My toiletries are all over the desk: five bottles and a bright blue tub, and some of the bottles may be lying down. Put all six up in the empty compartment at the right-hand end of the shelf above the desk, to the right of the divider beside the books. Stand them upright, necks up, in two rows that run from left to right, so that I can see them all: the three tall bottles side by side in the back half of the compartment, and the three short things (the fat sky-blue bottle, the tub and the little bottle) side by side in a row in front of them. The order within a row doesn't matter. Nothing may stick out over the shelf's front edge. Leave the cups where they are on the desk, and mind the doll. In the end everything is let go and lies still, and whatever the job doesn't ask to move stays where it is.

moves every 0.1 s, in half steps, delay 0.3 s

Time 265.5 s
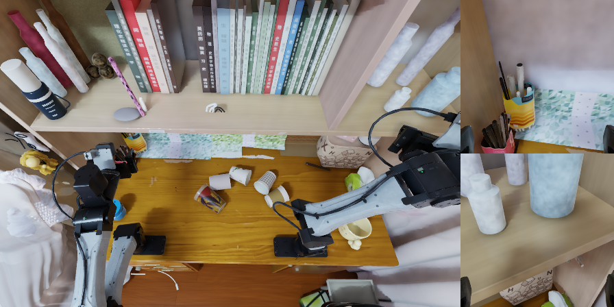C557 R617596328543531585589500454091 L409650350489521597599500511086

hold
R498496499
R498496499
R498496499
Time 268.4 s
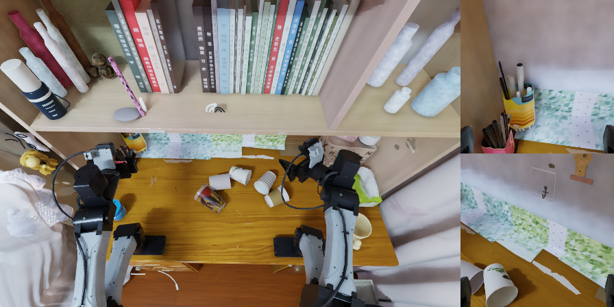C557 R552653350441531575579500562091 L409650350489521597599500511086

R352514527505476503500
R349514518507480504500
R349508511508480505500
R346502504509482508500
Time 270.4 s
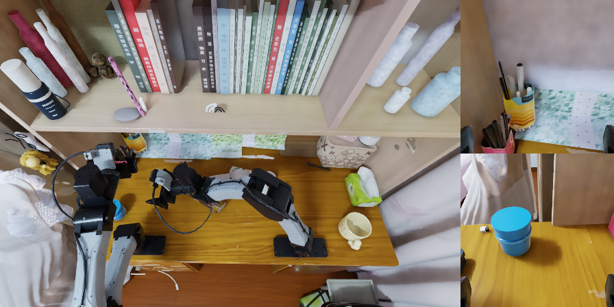C557 R425689329404529501501502600091 L409650350489521597599500511086

R438542470500492514500
R466514483500496512500
R478492491501500513500
R487482494500500512500
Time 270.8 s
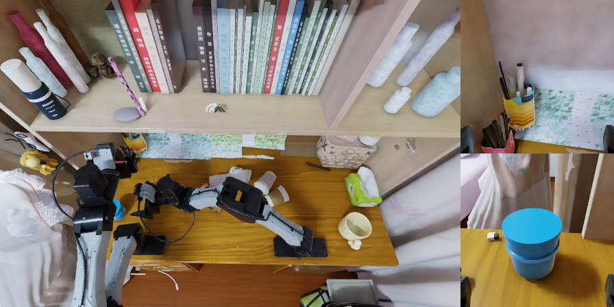C557 R409703322403523492492500600091 L409650350489521597599500511086

R490484494501500510500
R490488494499502509500
R492492495500502507500
R492494495500502507500
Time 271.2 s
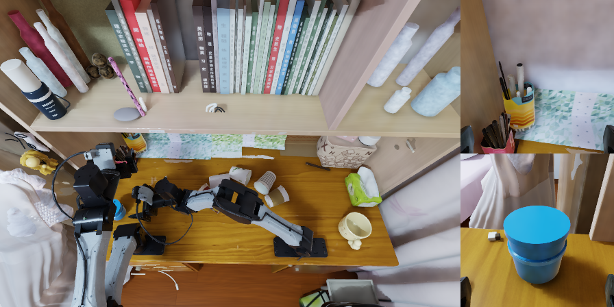C557 R406704321403522490490500600091 L409650350489521597599500511086

R495500497
R497504501
R500504504
R501502506
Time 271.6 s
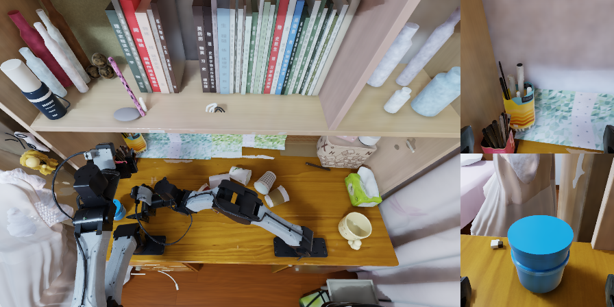C557 R405702320402518490490499599091 L409650350489521597599500511086

R501502506
hold
hold
hold
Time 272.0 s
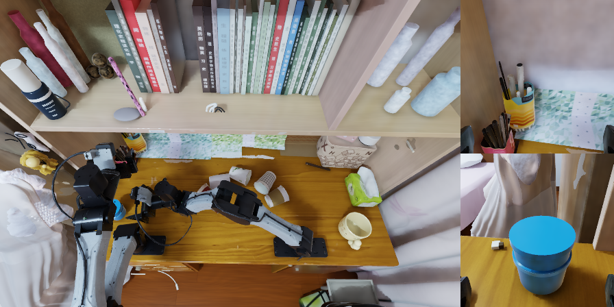C557 R405703319402517490490500599091 L409650350489521597599500511086

R485514509499510494500
R468526517498520492500
R448536507496524491500
R437546491496522488500
R441548481496512488500
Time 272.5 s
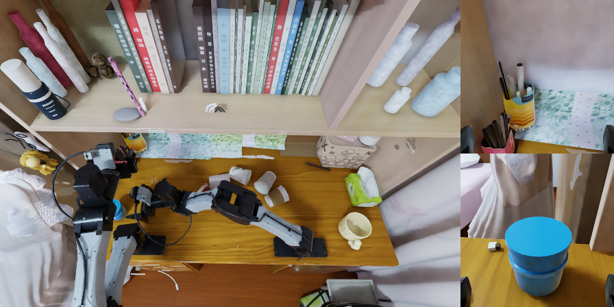C557 R404703321402517493493499600091 L409650350489521597599500511086

R447546483496504488500
R458542495496502488500
R463538505498502489500
R468534506498502489500
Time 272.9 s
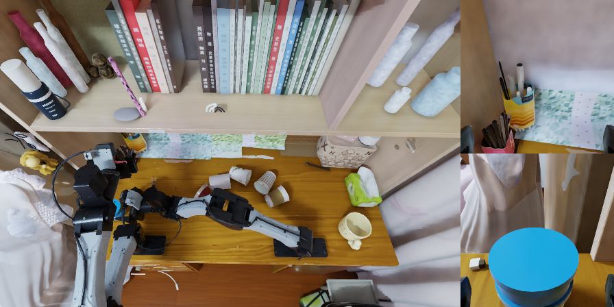C557 R393706319401517500500499600091 L409650350489521597599500511086

R471532505498502489500
R476528501496500491500
R479526496498500492500
R485520493499500494500
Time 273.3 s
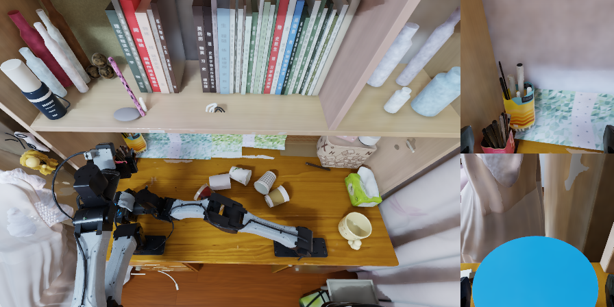C557 R386709319401517501501499600091 L409650350489521597599500511086

R490516494
R495514492499500494491
R497512493499498494491
R499512494499498494495
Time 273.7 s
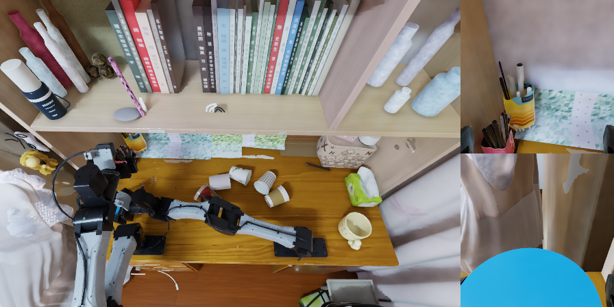C557 R382709320401516502502499600091 L409650350489521597599500511086

R500514493
R502514494499498494500
R502516494499498494500
R502516494498498492460
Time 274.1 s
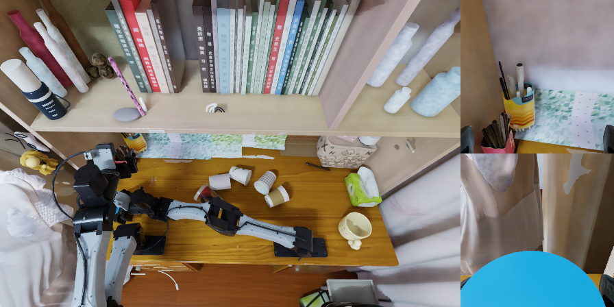C557 R381709320401516502502499600083 L409650350489521597599500511086

R503514495498500492460
R502480497499500494460
R502450497499500497460
R509420513501502503460
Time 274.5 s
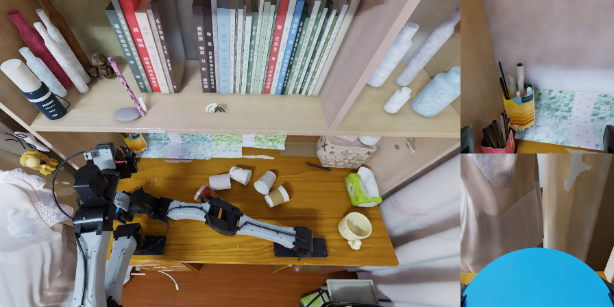C557 R382710320401517502502499600070 L409650350489521597599500511086

R516390531501506510490
R531390548501510513490
R544390561504514517490
R574388570505518515490
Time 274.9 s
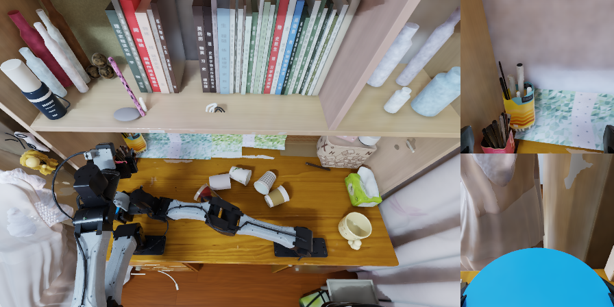C557 R382710320402520502502500600070 L409650350489521597599500511086

R596386580503522514490
R625382579504524509490
R639378576504526509490
R656364571505524510490
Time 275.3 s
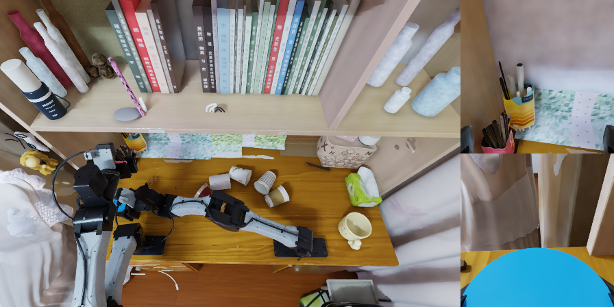C557 R391710324404527505506502600070 L409650350489521597599500511086

R665354569507524511490
R671344566506524513490
R672342564508522514490
R676350559509522513490
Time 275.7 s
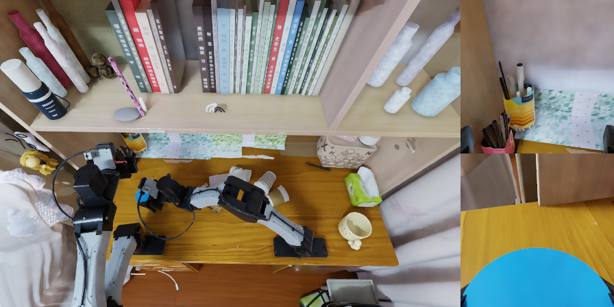C557 R416706333409538515518503598070 L409650350489521597599500511086

R680364553506522509490
R683384543506520506490
R686398535504518505490
R690416526505518503490
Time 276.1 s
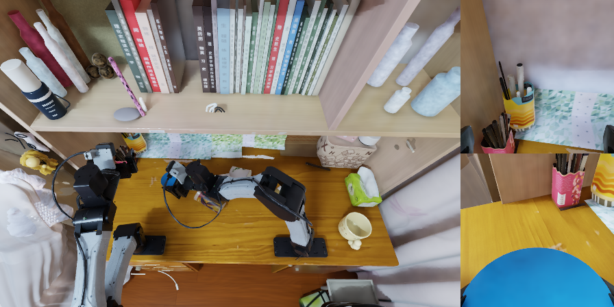C557 R445689343412538528531503595070 L409650350489521597599500511086

R691426520503518502490
R691438510503518502490
R690444502503518502490
R690454492505518503490
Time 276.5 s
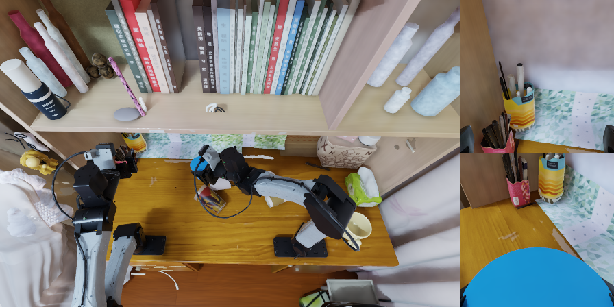C557 R476674352416536541545503589070 L409650350489521597599500511086

R687460486503518502490
R682462478505522503490
R679462472507526504490
R661466467510528504490
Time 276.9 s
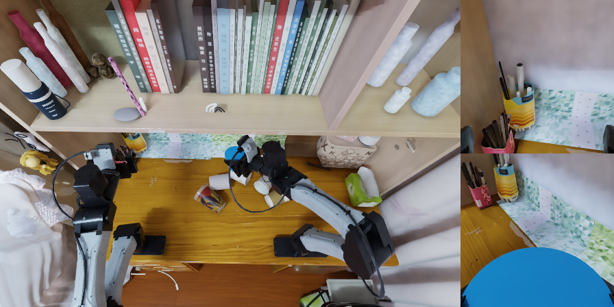C557 R509664357424533556560503580070 L409650350489521597599500511086

R641470469511528502490
R600478473510522499490
R571482481510516499490
R531486484508504498490
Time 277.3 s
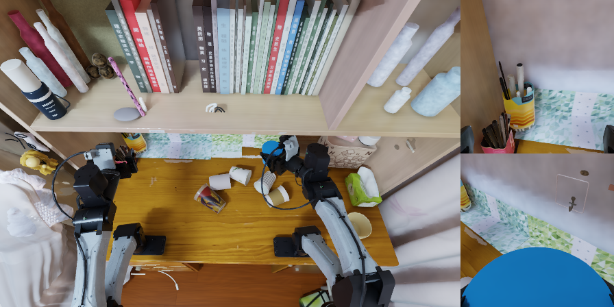C557 R541656357440528575578501562070 L409650350489521597599500511086

R509486486508498498490
R497486486508494498490
R494484487510494499490
R495482490511494498490
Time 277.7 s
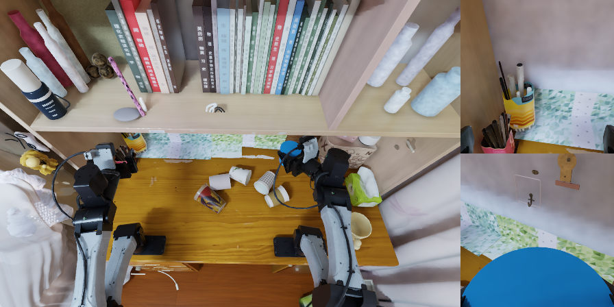C557 R554655357450527582586501552070 L409650350489521597599500511086

R495482490511496498490
R496484491509496496490
R499490494508498498490
R500496500
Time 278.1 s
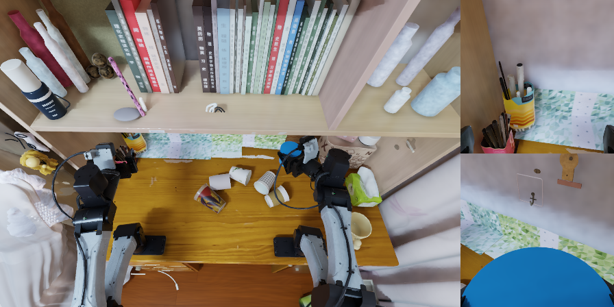C557 R554655356449527581585501553070 L409650350489521597599500511086

hold
hold
hold
hold
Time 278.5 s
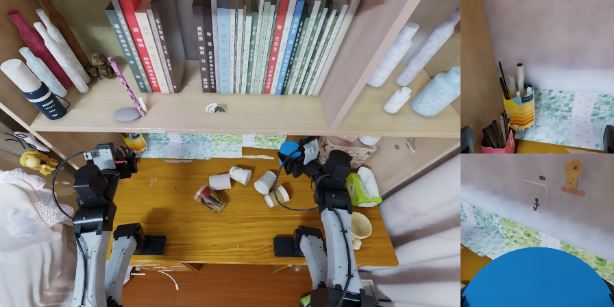C557 R553653355448525582584498554070 L409650350489521597599500511086

hold
hold
R516502489496502502490
R529502476493502503490
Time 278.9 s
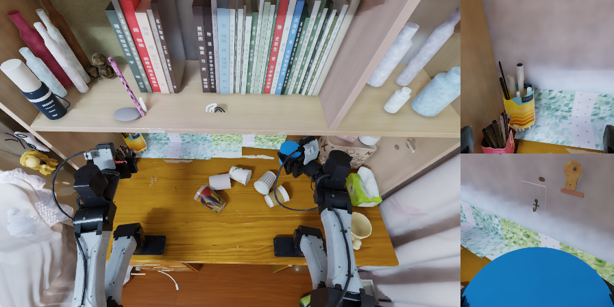C557 R553653355448524582584498554070 L409650350489521597599500511086

R563492464495512504490
R580482456498518503490
R593464450502526504490
R591450446505528503490
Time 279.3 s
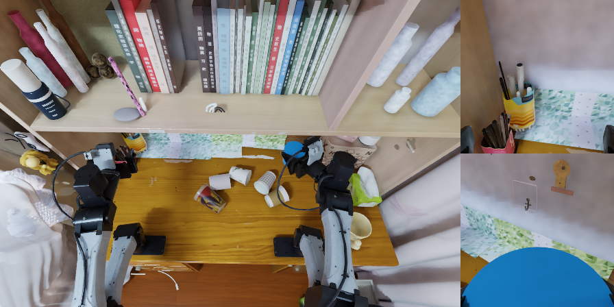C557 R558653354451524584586499550070 L409650350489521597599500511086

R584442442507530504490
R581440440507530504490
R580434434506534509490
R581428433507538511490
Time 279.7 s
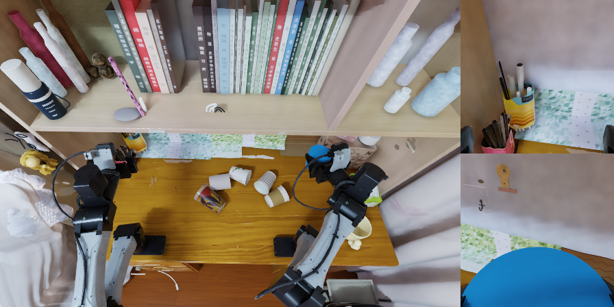C557 R579648348473521594596497528070 L409650350489521597599500511086

R577410428509542513490
R570398426510542514490
R556378434510538514490
R543368444510532514490
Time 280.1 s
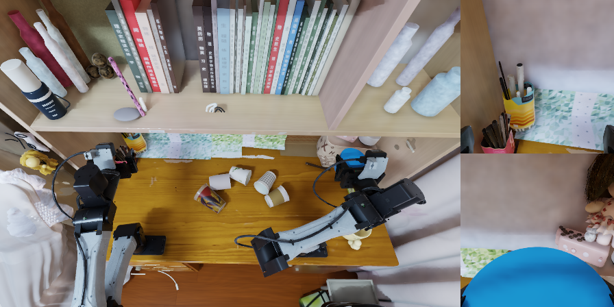C557 R598636337503516599600495498070 L409650350489521597599500511086

R520362465509522513490
R507360478509516513490
R492370497506508513490
R489380507505504515490
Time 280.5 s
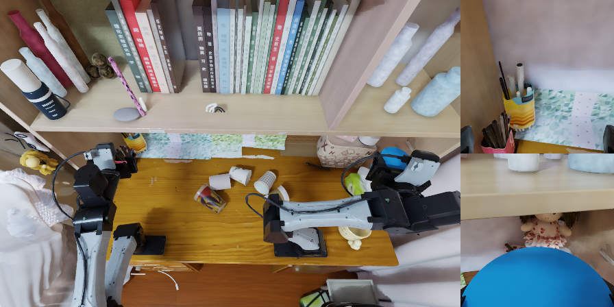C557 R612615326530512595595493471070 L409650350489521597599500511086

R487408525502500520490
R490432539498498522490
R484456563496492526490
R481466578494488525490
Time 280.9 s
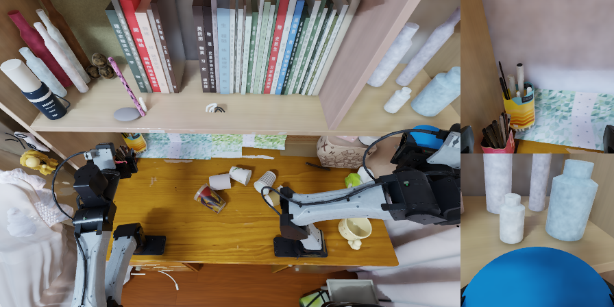C557 R613590325534509593593487467070 L409650350489521597599500511086

R474478593495486523490
R476482598495486518490
R471498605496484517490
R464500610499482509490
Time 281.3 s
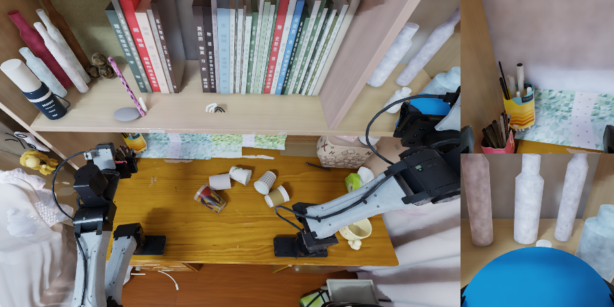C557 R606579337520510598598488482070 L409650350489521597599500511086

R463518592498486506490
R471534576498490506490
R491546548497498505490
R491540525499500502490
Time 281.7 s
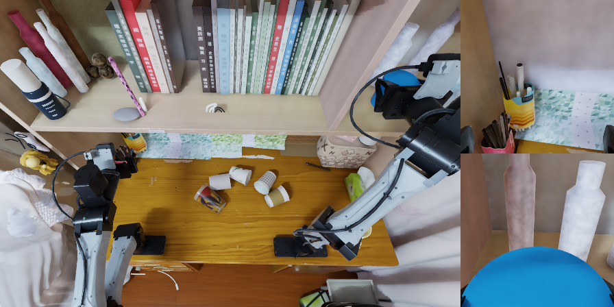C557 R597578355498514599600494502070 L409650350489521597599500511086

R492526505502502501490
R488520492502502501490
R491506492
R494498494
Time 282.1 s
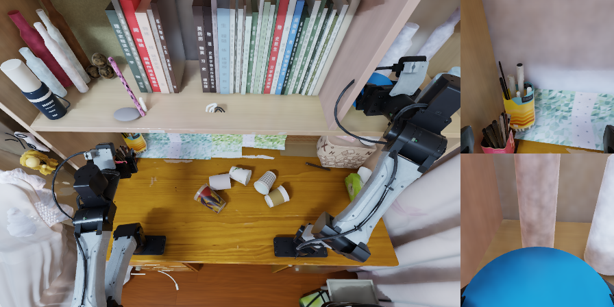C557 R594589365492519598600499508070 L409650350489521597599500511086

R497492498
R498494499
R498496499
R498498499
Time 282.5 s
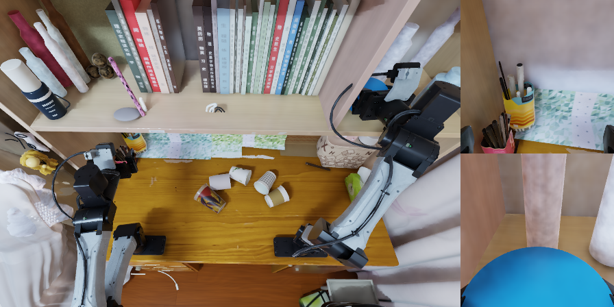C557 R593591364492519598600499509070 L409650350489521597599500511086

R497498498
R497498498
hold
hold
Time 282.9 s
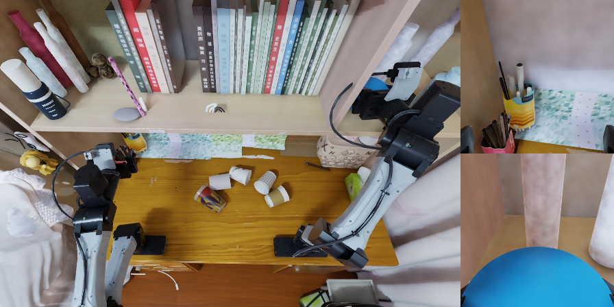C557 R593591364492519598600499508070 L409650350489521597599500511086

hold
hold
hold
R500504500
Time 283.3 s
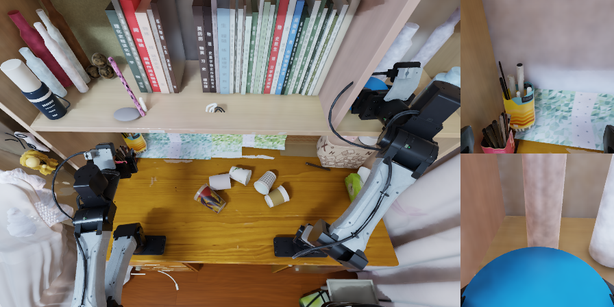C557 R593591363493518598600500507070 L409650350489521597599500511086

R499506502
R497506501
R498504499
R499500497501500498522
R499498497501500498522
R501498498501500498520
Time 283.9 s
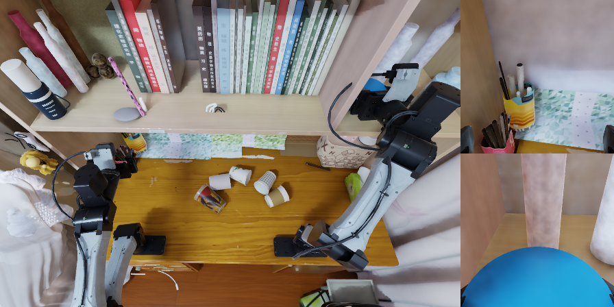C557 R593592364493519598600500507070 L409650350489521597599500511086

hold
hold
hold
R485510471495490504500
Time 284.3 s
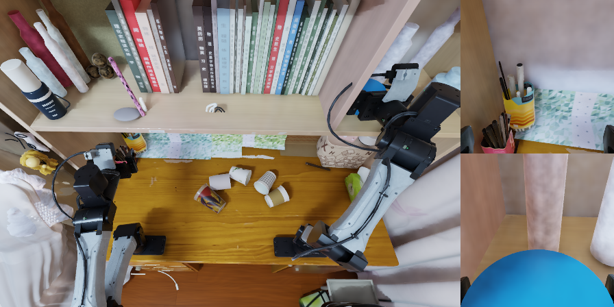C557 R592592364493518598600499507091 L409650350489521597599500511086

R470518443491480506500
R468504413494480506500
R467488396500480504500
R486474399508494498500
R502472407513504494500
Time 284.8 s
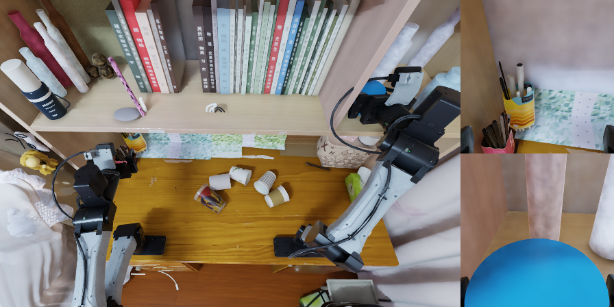C557 R593592359491519598600500509091 L409650350489521597599500511086

R525492419513518494500
R546504427515528495500
R567524436514538497500
R582528438514544497500
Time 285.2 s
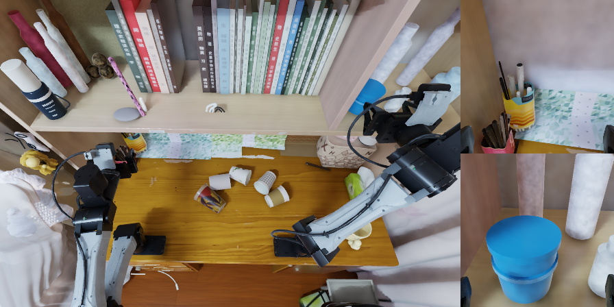C557 R597588342501514599600496500091 L409650350489521597599500511086

R581534443515548495500
R577536442516548494500
R563544457515542495500
R555544469512538496500
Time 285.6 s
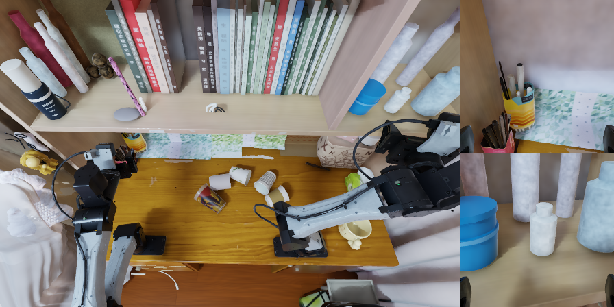C557 R609593330528508596596495473091 L409650350489521597599500511086

R540544485509526501500
R529544495507516504500
R517524499505508503500
R513510499503506502500
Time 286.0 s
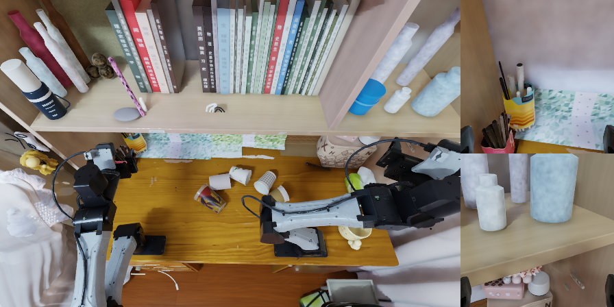C557 R617604324547502588588497453091 L409650350489521597599500511086

R509498496
R506498499
R506500499
R506502499
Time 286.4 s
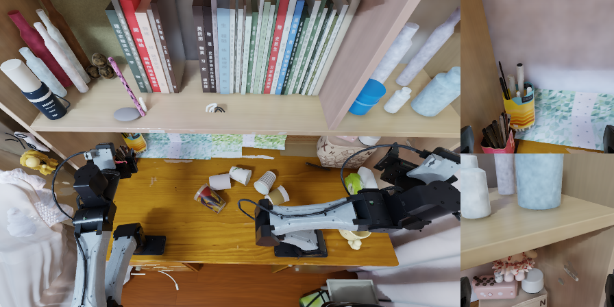C557 R619608324550501586586498450091 L409650350489521597599500511086

R504502500
R504502500
hold
hold
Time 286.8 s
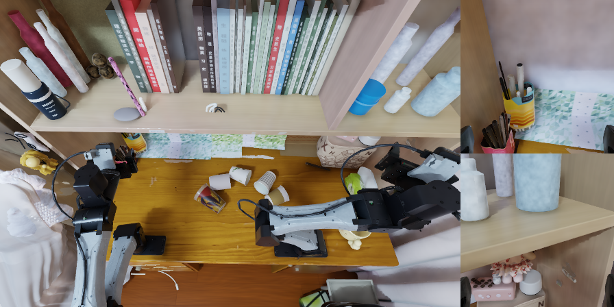C557 R619608324551500586586498449091 L409650350489521597599500511086

hold
hold
hold
hold
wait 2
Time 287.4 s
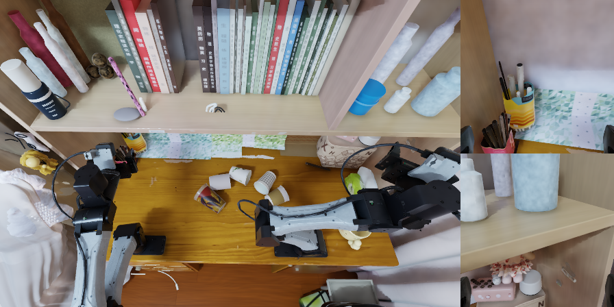C557 R620608324552500586586499448091 L409650350489521597599500511086

hold
hold
hold
hold
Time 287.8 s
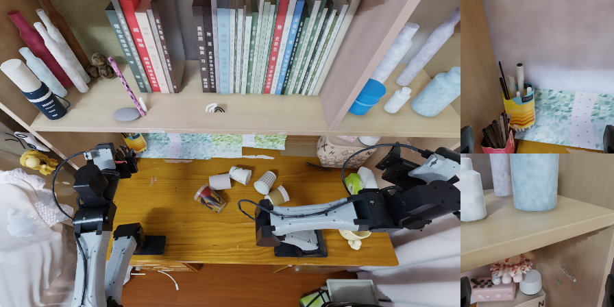C557 R620608324552500586586499448091 L409650350489521597599500511086

hold
hold
hold
hold
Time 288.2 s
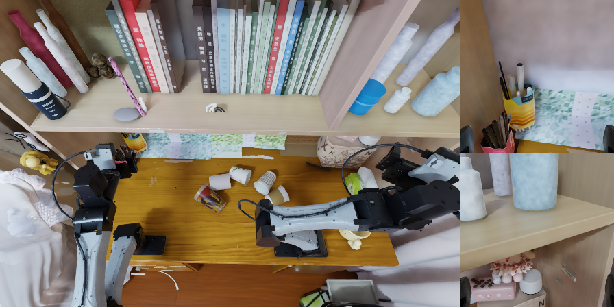C557 R620608324552501586586500448091 L409650350489521597599500511086

done
